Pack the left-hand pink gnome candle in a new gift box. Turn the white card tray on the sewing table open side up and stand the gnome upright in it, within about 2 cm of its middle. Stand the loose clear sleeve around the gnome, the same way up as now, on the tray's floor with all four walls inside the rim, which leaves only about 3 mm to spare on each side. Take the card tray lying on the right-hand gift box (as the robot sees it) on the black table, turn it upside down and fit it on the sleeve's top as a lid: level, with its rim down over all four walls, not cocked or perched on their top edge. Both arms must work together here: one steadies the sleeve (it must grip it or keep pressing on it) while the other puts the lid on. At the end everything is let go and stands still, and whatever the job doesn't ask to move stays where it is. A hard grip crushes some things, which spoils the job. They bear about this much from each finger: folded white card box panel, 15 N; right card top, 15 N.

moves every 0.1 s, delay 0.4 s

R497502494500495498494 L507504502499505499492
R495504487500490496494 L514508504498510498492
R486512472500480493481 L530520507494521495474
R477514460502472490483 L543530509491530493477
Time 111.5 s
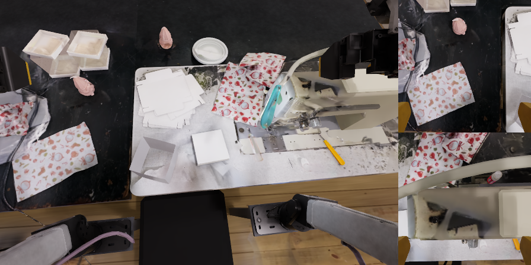C567 R576568314497589546600500508094 L416565299492587549599502512094

R470520455505465490474 L552539509487536490464
R468526456507462490481 L555542507486538489474
R466535462508460492472 L557542506486538487463
R464539466509458494481 L557541504486538486474
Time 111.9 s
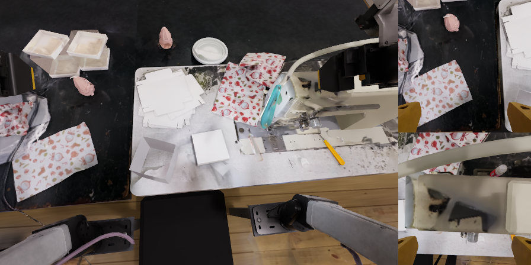C567 R575571311496590542599497515080 L419568300496588547600501506075

R463544471510458495471 L558540503487537484475
R462547474510457496479 L559539502488536483486
R461549480512457498475 L560537502489534482500
R460549484513456499485 L560536502491533481500
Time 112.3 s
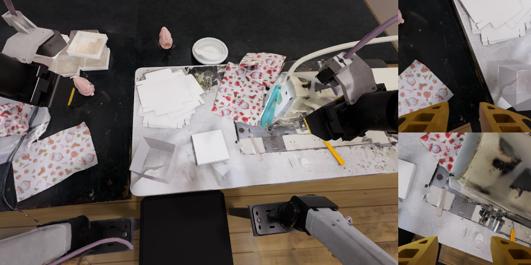C567 R564582294488589544583485553040 L436584303522595524594487468019

R456548490514455500500 L561535503493530480500
R454548493515454501500 L561534504494528479500
R454543500516457501500 L562534503496526479500
R456539504517459502500 L562533504498524479500
